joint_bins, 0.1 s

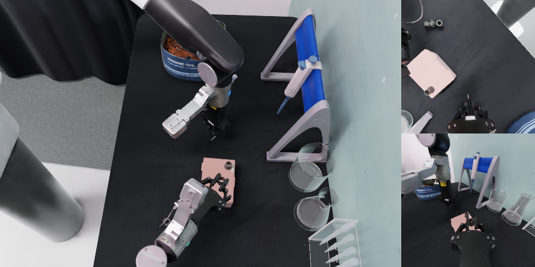R joints 58 34 -90 -69 64 -15 18, 545 11 110, 47 85 -24, 88 -48 1, 15. L joints -95 20 129 -55 -23 -11 -61, 512 183 57, -4 -6 -100, -78 62 -1, 13. Camera 533 -286 888, -6 48 -88, 99 12 0

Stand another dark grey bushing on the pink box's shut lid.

123 120 132 139 126 124 128 0 128 128 128 128 128 128 128 44
